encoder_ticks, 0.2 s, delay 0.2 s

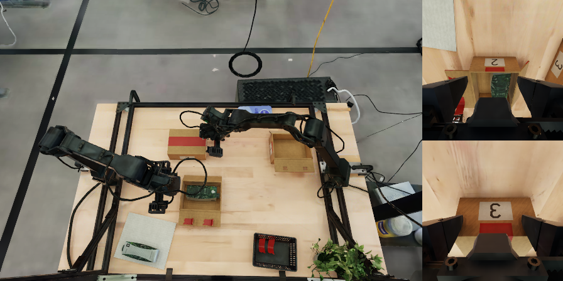R joints -20 130 99 -32 -10 -17, 156 54 54, 0 46 -89, -100 0 1, 79. L joints -16 79 59 -56 -4 -16, -79 195 135, -1 -24 -97, 100 -2 0, 74. Camera -290 16 1059, 41 2 -91, 1 -100 -2
1825,3528,3174,1686,1939,1858,79,1865,2951,2718,1413,2001,1864,74

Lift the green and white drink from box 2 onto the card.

1852,3353,3002,1762,1931,1894,80,1927,3105,2824,1470,2014,1938,73
